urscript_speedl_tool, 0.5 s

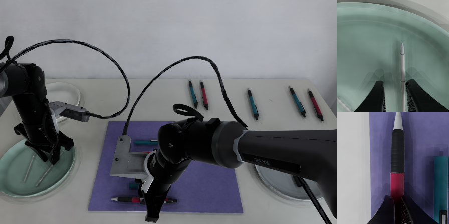R -48 492 237, -30 95 -1, 3 2 100, 10. L -288 491 339, -5 99 -15, 94 0 -33, 20. Camera 512, 0 70 71, 100 1 0

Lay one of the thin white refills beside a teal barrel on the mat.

speedl(in_tool([0.000, 0.000, -0.001, 0.00, 0.00, 0.00]), a=5) # right
rq_move(255) # right
speedl(in_tool([0.000, 0.000, -0.001, 0.00, 0.00, 0.00]), a=5) # left
rq_move(201) # left
